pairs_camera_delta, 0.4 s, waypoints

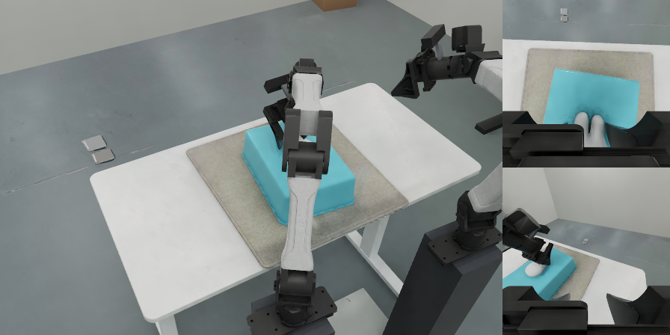R 408 -218 1254, -73 -6 68, 59 -55 59, 74. L 112 -72 1288, -23 39 89, 86 -34 37, 74. Camera 960, 0 -72 -69

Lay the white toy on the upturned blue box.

R: position x=+0 y=+0 z=+0 rotation rx=+0.1 ry=+0.0 rz=+0.0 | L: position x=-2 y=-18 z=-46 rotation rx=+1.7 ry=-1.0 rz=+0.9 grip=-1
